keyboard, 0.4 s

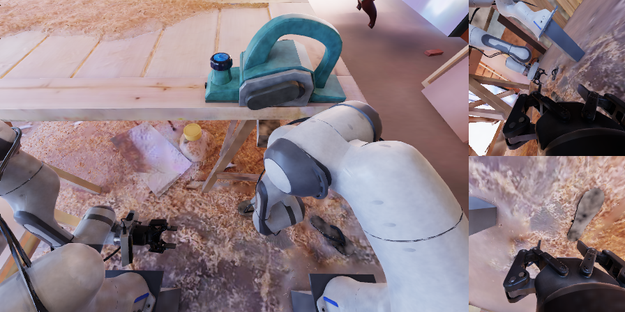R 199 939 272, 15 99 -5, -40 11 91, 88. L -238 810 140, 98 19 -4, -18 80 -58, 88. Camera 1151, -1 84 55, 100 1 0

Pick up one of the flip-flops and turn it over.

R> a17 f32 w5 i3 e4 l3 L> d13 f19 w2 k1 q1 l2
